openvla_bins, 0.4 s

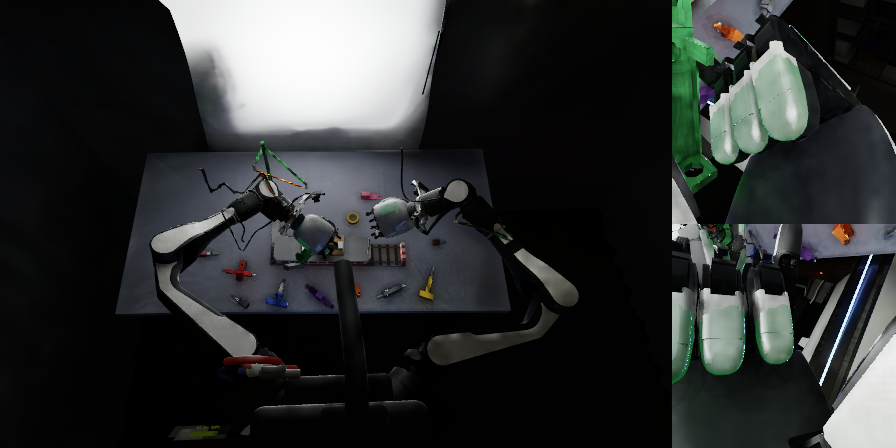R 164 -1 1119, 16 47 87, 97 -23 -6, 85, tips 25 125 70, 31 14 81, 15 70 -3, 30 67 -19, 44 66 -31. L -45 48 1188, 20 20 96, 77 57 -28, 27, tips 8 -100 86, 6 -47 89, 16 -80 19, 36 -79 13, 54 -79 7. Camera 1203, 2 -46 -89

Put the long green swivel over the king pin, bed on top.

128 128 128 128 128 128 236 128 128 128 128 128 128 128 128 128 128 128 128 128 128 128 128 132 136 128 128 128 0 128 128 128 128 128 128 128 128 128 128 128 128 128 128 128
